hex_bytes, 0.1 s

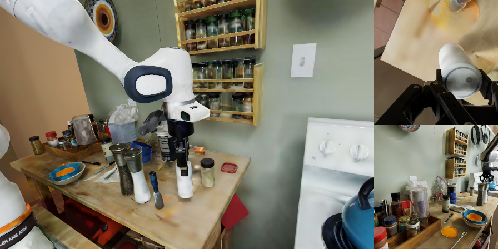R -35 316 522, -2 100 -1, 5 1 100, 48. Camera 467, -3 32 95, 100 9 0

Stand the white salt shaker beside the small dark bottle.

8117E2887800800800E5C
